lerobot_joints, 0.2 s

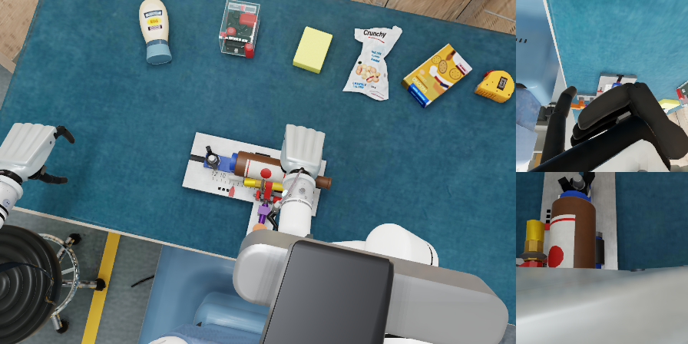R joints 89 -102 16 -88 13 80 -38, 444 -6 94, 2 51 -86, 100 -3 0, 0, tips -28 94 127, -33 108 127, -30 80 72, -46 83 67, -64 89 60. L joints 12 -47 -49 -113 72 23 12, 322 417 190, 6 -57 -82, 99 11 0, 70, tips 36 60 138, 39 143 136, 32 81 71, 49 85 65, 65 90 57. Camera 194 1 1125, 19 4 -98, 20 -98 0
{"right_j1.pos": 89.1, "right_j2.pos": -102.2, "right_j3.pos": 15.6, "right_j4.pos": -87.8, "right_j5.pos": 12.9, "right_j6.pos": 79.6, "right_j7.pos": -37.7, "right_grip.pos": 0, "right_thumb_x.pos": -28.2, "right_thumb_y.pos": 94.2, "right_thumb_z.pos": 127.3, "right_index_x.pos": -32.9, "right_index_y.pos": 108.5, "right_index_z.pos": 127.4, "right_middle_x.pos": -29.5, "right_middle_y.pos": 80.0, "right_middle_z.pos": 72.2, "right_ring_x.pos": -46.4, "right_ring_y.pos": 83.4, "right_ring_z.pos": 66.5, "right_little_x.pos": -63.7, "right_little_y.pos": 88.9, "right_little_z.pos": 60.0, "left_j1.pos": 12.5, "left_j2.pos": -47.4, "left_j3.pos": -48.8, "left_j4.pos": -112.6, "left_j5.pos": 71.9, "left_j6.pos": 23.2, "left_j7.pos": 12.1, "left_grip.pos": 73, "left_thumb_x.pos": 35.5, "left_thumb_y.pos": 59.5, "left_thumb_z.pos": 138.4, "left_index_x.pos": 38.8, "left_index_y.pos": 143.4, "left_index_z.pos": 135.7, "left_middle_x.pos": 32.0, "left_middle_y.pos": 80.5, "left_middle_z.pos": 71.3, "left_ring_x.pos": 49.2, "left_ring_y.pos": 85.4, "left_ring_z.pos": 65.3, "left_little_x.pos": 65.4, "left_little_y.pos": 90.0, "left_little_z.pos": 57.3}

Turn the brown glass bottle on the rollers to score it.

{"right_j1.pos": 88.8, "right_j2.pos": -103.0, "right_j3.pos": 15.2, "right_j4.pos": -87.6, "right_j5.pos": 12.3, "right_j6.pos": 79.8, "right_j7.pos": -37.5, "right_grip.pos": 0, "right_thumb_x.pos": -28.2, "right_thumb_y.pos": 94.1, "right_thumb_z.pos": 127.4, "right_index_x.pos": -32.8, "right_index_y.pos": 107.7, "right_index_z.pos": 126.9, "right_middle_x.pos": -29.5, "right_middle_y.pos": 80.0, "right_middle_z.pos": 72.2, "right_ring_x.pos": -46.4, "right_ring_y.pos": 83.4, "right_ring_z.pos": 66.5, "right_little_x.pos": -63.7, "right_little_y.pos": 88.9, "right_little_z.pos": 60.0, "left_j1.pos": 12.5, "left_j2.pos": -47.4, "left_j3.pos": -48.8, "left_j4.pos": -112.6, "left_j5.pos": 71.9, "left_j6.pos": 23.2, "left_j7.pos": 12.1, "left_grip.pos": 79, "left_thumb_x.pos": 35.5, "left_thumb_y.pos": 59.6, "left_thumb_z.pos": 138.4, "left_index_x.pos": 38.8, "left_index_y.pos": 143.3, "left_index_z.pos": 135.7, "left_middle_x.pos": 32.0, "left_middle_y.pos": 80.5, "left_middle_z.pos": 71.3, "left_ring_x.pos": 49.1, "left_ring_y.pos": 85.4, "left_ring_z.pos": 65.2, "left_little_x.pos": 65.4, "left_little_y.pos": 90.0, "left_little_z.pos": 57.3}
